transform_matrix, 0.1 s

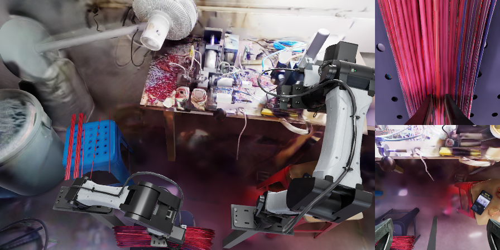R 276 -348 308, 46 1 -89, 1 -100 -1, 98. L -53 49 -242, 0 1 -100, -100 -5 0, 14. Camera -192 -46 838, 55 3 -83, 10 -99 3
right matrix: 0.888 0.009 0.459 0.276 0.002 -1.000 0.014 -0.348 0.459 -0.011 -0.888 0.308; gripper: 0.098
left matrix: 0.051 -0.999 -0.003 -0.053 -0.999 -0.051 0.006 0.049 -0.006 0.003 -1.000 -0.242; gripper: 0.014

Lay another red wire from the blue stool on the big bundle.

left matrix: 0.051 -0.999 -0.003 -0.053 -0.999 -0.051 0.005 0.049 -0.005 0.003 -1.000 -0.233; gripper: 0.013
